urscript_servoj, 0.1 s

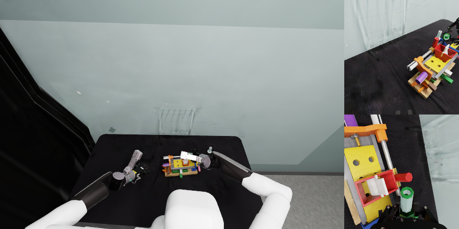R joints 80 42 -96 -96 32 35 11, 559 -63 161, 60 39 -69, 79 -15 60, 21. L joints -87 89 111 -123 -79 17 4, 432 235 177, 66 -42 -62, -54 -84 0, 13. Camera -79 65 1197, 70 2 -71, 5 -100 3
servoj([1.3980, 0.7264, -1.6803, -1.6712, 0.5600, 0.6122, 0.1863]) # right
rq_move(178) # right
servoj([-1.5238, 1.5594, 1.9441, -2.1388, -1.3815, 0.3025, 0.0729]) # left
rq_move(207) # left

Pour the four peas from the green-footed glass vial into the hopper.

servoj([1.3816, 0.7191, -1.6821, -1.6624, 0.5551, 0.6037, 0.1737]) # right
rq_move(255) # right
rq_move(206) # left
